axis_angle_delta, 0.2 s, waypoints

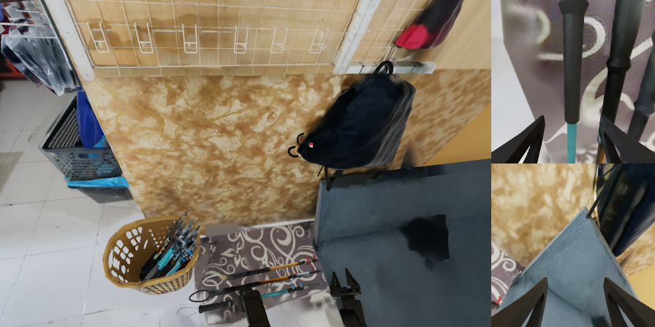R 570 -127 578, 98 18 -1, 11 -55 83, 60. L 462 249 216, 11 6 -99, 93 34 13, 58. Base. Camera 211 367 1624, 64 1 -77, 14 -98 11

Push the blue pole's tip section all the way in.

right position: 0.0 0.0 0.0; rotation: 0.90 -0.35 -0.27 0.2
left position: -0.1 0.2 -0.1; rotation: 0.43 -0.87 0.24 0.2; gripper: 6.0
base: 0.0 0.0 0.0
